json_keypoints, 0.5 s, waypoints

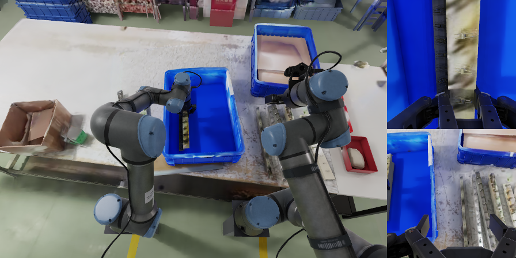R 374 -370 434, 49 0 -87, 0 -100 0, 88. L 563 28 50, -1 0 -100, 6 -100 0, 32. Camera -125 -50 1085, 50 2 -87, 2 -100 -1
{"right": {"points": [314.9, -370.0, 538.1, 374.2, -316.3, 433.8, 373.8, -423.9, 433.6]}, "left": {"points": [564.0, 28.3, 170.1, 564.6, 2.3, 50.1, 561.2, 54.4, 50.2]}}

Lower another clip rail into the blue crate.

{"left": {"points": [563.0, 54.4, 172.1, 564.7, 21.7, 52.2, 559.9, 87.0, 52.1]}}
